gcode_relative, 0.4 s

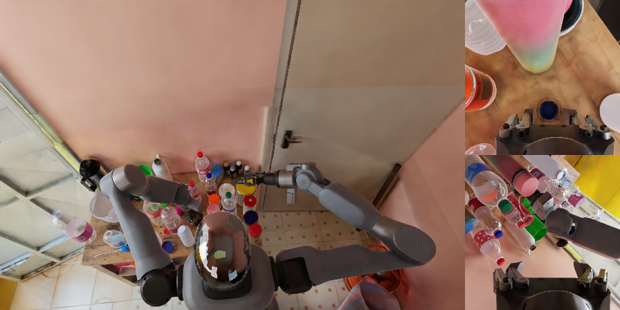R 381 -70 432, 33 84 -42, -55 54 64, 79. L 370 140 17, -11 -18 -98, -85 52 0, 44. Camera -157 -23 1407, 56 -3 -83, -9 -100 -2

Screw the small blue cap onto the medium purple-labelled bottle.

T1 G91 G1 X0.0 Y0.0 Z0.0 A0.0 B0.0 C0.0 S79.9
T2 G91 G1 X0.3 Y-0.4 Z0.2 A-0.1 B0.5 C0.1 S11.5
